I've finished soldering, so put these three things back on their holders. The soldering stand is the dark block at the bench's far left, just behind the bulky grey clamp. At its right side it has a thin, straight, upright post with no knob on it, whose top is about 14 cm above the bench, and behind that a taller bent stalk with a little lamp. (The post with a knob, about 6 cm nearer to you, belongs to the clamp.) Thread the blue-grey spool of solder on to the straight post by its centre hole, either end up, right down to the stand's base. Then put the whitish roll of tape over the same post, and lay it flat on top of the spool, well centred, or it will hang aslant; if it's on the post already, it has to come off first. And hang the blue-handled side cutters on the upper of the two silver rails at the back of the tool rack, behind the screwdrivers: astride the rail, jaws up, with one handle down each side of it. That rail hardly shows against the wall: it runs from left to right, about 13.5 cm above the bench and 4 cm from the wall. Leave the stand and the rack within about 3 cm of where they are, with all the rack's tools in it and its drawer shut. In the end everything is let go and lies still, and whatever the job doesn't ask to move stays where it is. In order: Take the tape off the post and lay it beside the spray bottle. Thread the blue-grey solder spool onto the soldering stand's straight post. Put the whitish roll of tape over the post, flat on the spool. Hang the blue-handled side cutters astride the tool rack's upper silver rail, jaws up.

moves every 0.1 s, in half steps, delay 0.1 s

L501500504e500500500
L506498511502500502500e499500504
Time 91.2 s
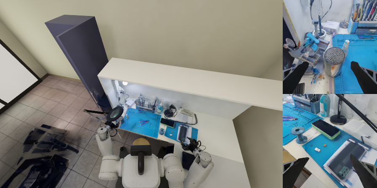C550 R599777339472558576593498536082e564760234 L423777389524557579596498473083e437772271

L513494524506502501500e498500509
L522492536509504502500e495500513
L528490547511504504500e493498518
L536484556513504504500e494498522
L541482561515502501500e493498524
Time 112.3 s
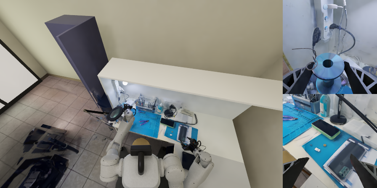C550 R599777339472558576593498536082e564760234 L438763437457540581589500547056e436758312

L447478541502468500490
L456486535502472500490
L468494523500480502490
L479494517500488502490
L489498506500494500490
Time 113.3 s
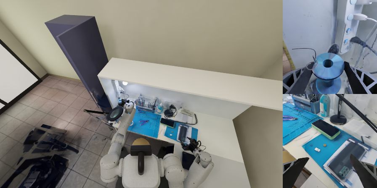C550 R599777339472558576593498536082e564760234 L428763445440539570576499565056e444750324

L500560498
L502568498
L501574496
L501574496
L499572496
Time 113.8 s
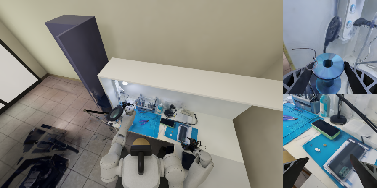C550 R599777339472558576593498536082e564760234 L428778445440539570576499565056e445751323

L499568496
L502550498
L502534500
L500512502
hold
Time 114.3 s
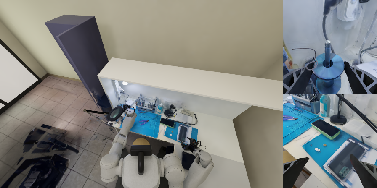C550 R599777339472558576593498536082e564760234 L428790444440540570576499565056e447751323

hold
hold
L500500500500500502514
L500500500500500502507
L500500500500500500505
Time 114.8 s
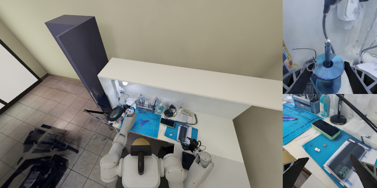C550 R599777339472558576593498536082e564760234 L428790444440539570576500565064e447751323

hold
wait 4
L513494485
L527486472
L538478464
L543474459
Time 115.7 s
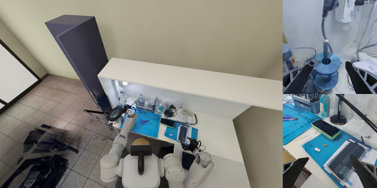C550 R599777339472558576593498536082e564760234 L433787440440540570576500565064e448754319

L557462458498502502500
L569454456
L570468445493514497500
L566490432488526492500
L550524412482534491500
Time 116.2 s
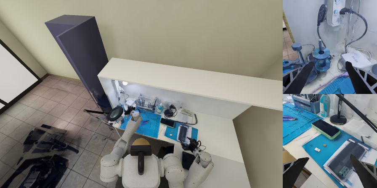C550 R599777339472558576593498536082e564760234 L447778429446543572580502559064e448760311

L544544403478538492500
L541564402478538492500e460538402
L544574403478538492500e457528407
L535580411478534492500
L527572423480530494500
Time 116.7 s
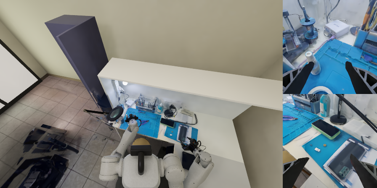C550 R599777339472558576593498536082e564760234 L461790407476560576596502528064e438769290

L522560438485524495500
L518552449489520496500
L511538465492514500500
L507528474494510501500
L505512487e478494500
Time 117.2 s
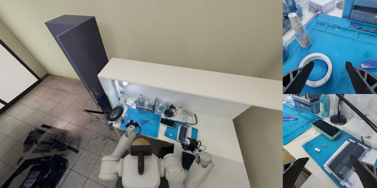C550 R599777339472558576593498536082e564760234 L466803394493569572600501508064e429770280

L501506494e483494506
L496498503
L496498503
hold
hold
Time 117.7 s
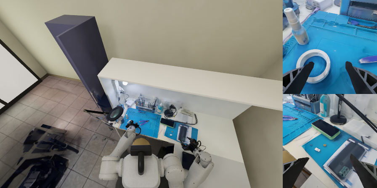C550 R599777339472558576593498536082e564760234 L467804393494569572600501507064e427769281

hold
hold
L496516511500498500462
L495532524500498498462
L496532521500500500476
L499526515500500500494
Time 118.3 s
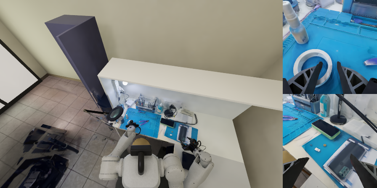C550 R599777339472558576593498536082e564760234 L465809396494569572600500509027e426769282

L501516506
L500504502
L502498502
L502498502
L502498502
L502498502
hold
L502500502500500500494
L502500500500500500494
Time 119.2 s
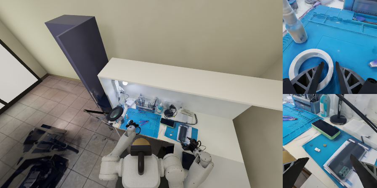C550 R599777339472558576593498536082e564760234 L465811397494569572600500509025e426768283

L502500500500500500488
L500500500500500500488
L500500500500500500490
L500500500500500500493
L500500500500500500494
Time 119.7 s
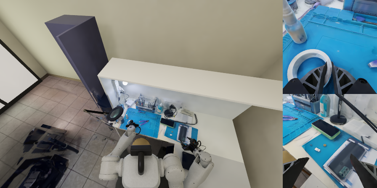C550 R599777339472558576593498536082e564760234 L465811397494569572600500509011e427768283

L500500500500500500495
L500500500500500500495
L500500500500500500504
hold
hold
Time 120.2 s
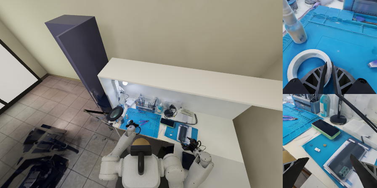C550 R599777339472558576593498536082e564760234 L465811397494569572600500509011e427768283

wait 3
L500480500
L500460500
L495424515502496500500
L491400526502494500500
L487384546504490497500
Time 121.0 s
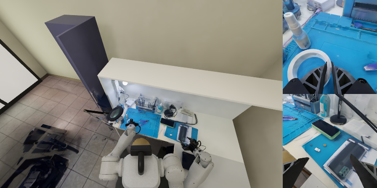C550 R599777339472558576593498536082e564760234 L465798399492570571599502510011e429768288

L482386555504488497500e521484573
L478398574504484497500e517472593
L468408592504482501500
L464432603502476500500
L461448610502474500500
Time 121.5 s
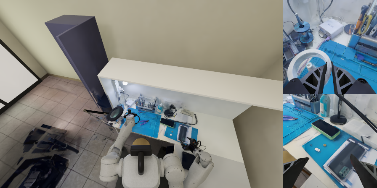C550 R599777339472558576593498536082e564760234 L458777417482570569597501525011e436762306

L450464608502474500500e509434594
L440472606502474500500e499426588
L428478590502476502500
L430482575502478502500
L442490557500484500500
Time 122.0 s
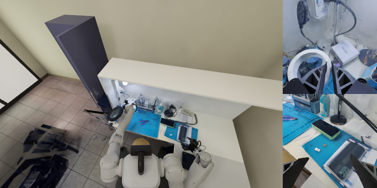C550 R599777339472558576593498536082e564760234 L443773441467569564589500546011e440747325

L450492545500488500500
L466494531500490500500
L476496521500492500500
L490496512
L496496503
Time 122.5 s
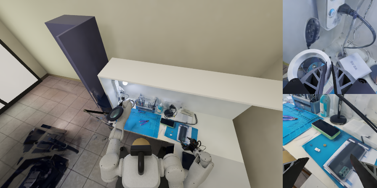C550 R599777339472558576593498536082e564760234 L435772448462570561585500553011e441739331

L500514502
L500532502
L496548501
L495554503
L493542506
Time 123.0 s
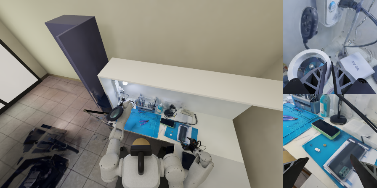C550 R599777339472558576593498536082e564760234 L434778449462569561585500553011e441739332

L495530505
L497508505
hold
hold
hold
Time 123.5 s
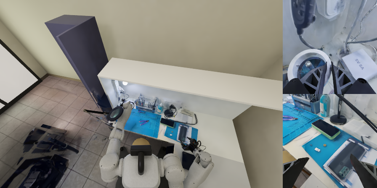C550 R599777339472558576593498536082e564760234 L433784449462570561585500553010e441739332

L498508502
L498520502
L498518498
L500508498
hold
hold
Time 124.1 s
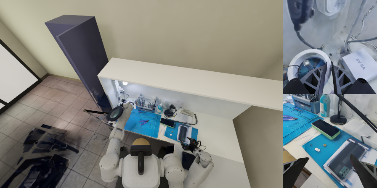C550 R599777339472558576593498536082e564760234 L433786450462570561585500553010e442739332

hold
hold
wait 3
L500500500500500500514
L500500500500500500509
L500500500500500500505
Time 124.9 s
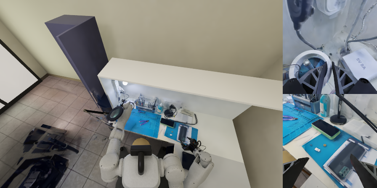C550 R599777339472558576593498536082e564760234 L433786450462570561585500553020e442739332

hold
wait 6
L502484498
L505470493
L508456488
L509452484
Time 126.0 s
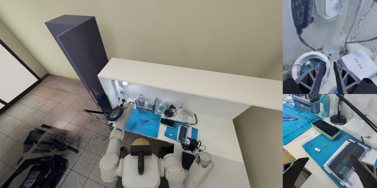C550 R599777339472558576593498536082e564760234 L434782449462570561585501552020e441740331

L520446478
L527444472
L531452473
L530462478
L521476483
